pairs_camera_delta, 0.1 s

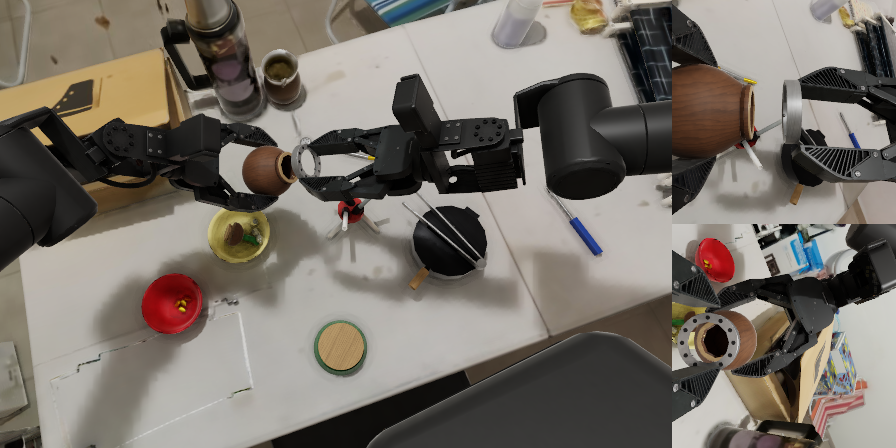R -33 -87 649, -88 0 47, 22 -89 41, 55. L -97 -79 709, 73 5 68, 3 99 -10, 80. Camera 862, 0 -31 -95

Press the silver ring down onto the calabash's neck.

R: position x=-4 y=+1 z=+5 rotation rx=-0.2 ry=+0.0 rz=+0.2 grip=-41 | L: position x=+0 y=+0 z=+0 grip=-41
